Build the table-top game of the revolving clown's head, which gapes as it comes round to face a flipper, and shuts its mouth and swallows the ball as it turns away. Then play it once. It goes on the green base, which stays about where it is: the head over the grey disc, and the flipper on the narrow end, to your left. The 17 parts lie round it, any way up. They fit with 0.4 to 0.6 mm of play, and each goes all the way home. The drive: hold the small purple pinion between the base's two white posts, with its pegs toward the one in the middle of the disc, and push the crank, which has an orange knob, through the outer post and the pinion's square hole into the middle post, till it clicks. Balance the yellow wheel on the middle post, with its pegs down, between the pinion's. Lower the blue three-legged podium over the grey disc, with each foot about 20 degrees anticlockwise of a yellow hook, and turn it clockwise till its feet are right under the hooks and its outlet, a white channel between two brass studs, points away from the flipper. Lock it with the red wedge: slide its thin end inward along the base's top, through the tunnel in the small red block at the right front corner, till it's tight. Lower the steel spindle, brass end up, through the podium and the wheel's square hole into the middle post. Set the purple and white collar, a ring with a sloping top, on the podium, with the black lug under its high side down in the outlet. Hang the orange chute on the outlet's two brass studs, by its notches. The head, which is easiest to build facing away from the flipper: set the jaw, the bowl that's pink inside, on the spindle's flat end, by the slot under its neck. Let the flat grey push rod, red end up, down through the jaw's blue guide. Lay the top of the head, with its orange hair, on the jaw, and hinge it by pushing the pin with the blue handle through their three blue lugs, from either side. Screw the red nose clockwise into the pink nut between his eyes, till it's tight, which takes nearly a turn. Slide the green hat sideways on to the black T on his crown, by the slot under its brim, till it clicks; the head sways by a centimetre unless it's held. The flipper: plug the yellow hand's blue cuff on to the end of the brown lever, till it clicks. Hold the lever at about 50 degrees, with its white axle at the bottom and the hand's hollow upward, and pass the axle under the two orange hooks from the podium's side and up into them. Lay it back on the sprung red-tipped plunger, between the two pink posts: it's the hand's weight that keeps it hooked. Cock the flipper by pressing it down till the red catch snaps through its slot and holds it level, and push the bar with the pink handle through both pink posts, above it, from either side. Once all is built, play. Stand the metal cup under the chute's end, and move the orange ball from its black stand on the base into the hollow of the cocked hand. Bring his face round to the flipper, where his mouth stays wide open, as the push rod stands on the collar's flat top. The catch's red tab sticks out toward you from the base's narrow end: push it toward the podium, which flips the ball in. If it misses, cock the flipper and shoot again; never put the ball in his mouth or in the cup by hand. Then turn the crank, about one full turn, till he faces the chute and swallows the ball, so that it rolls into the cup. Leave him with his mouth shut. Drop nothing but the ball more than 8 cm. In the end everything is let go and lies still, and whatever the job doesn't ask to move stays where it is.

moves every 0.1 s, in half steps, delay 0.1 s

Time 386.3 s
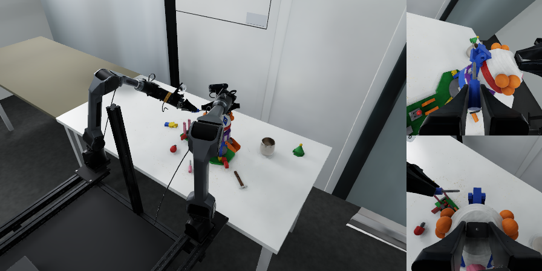C539 R516673511497573568600496508030 L492685528589538476510431428015

L514490482493504495490
L514492485493502495490
L511492489493502495490
L507492493495500495490
